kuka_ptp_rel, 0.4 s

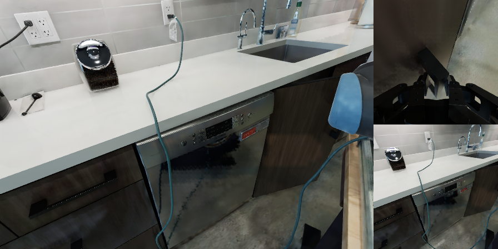R joints -279 -30 115 -213 -77 -16, 86 -652 -224, 12 -63 -77, -98 -20 1, 26. Camera 236 441 285, 53 -65 -55, -81 -59 -9

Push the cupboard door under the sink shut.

PTP_REL {A1 1.38, A2 1.50, A3 -2.36, A4 -1.15, A5 -0.01, A6 1.03}
GRIP(25.8)
